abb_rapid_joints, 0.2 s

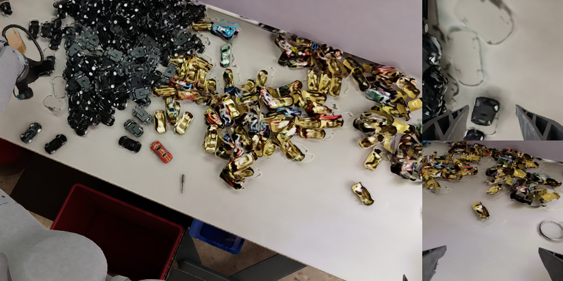R joints 6 49 -34 -119 51 6 35, 252 -397 192, 75 32 -58, 39 -92 -1, 78. L joints 43 -20 -19 -45 76 -45 -2, 406 646 60, 33 12 -94, -55 83 -8, 40. Camera 94 12 1099, 28 12 -95, 38 -93 0
T_ROB_R: MoveAbsJ [6.0,48.8,-33.5,-119.1,50.6,6.2,34.6], vmax, fine, tool0;
T_ROB_R: g_MoveTo 78.4;
T_ROB_L: MoveAbsJ [42.6,-19.7,-19.1,-44.8,76.1,-45.3,-2.2], vmax, fine, tool0;
T_ROB_L: g_MoveTo 40.1;

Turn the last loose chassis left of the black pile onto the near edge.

T_ROB_L: MoveAbsJ [41.0,-20.9,-17.2,-42.8,82.6,-44.9,3.4], vmax, fine, tool0;
T_ROB_L: g_MoveTo 41.5;
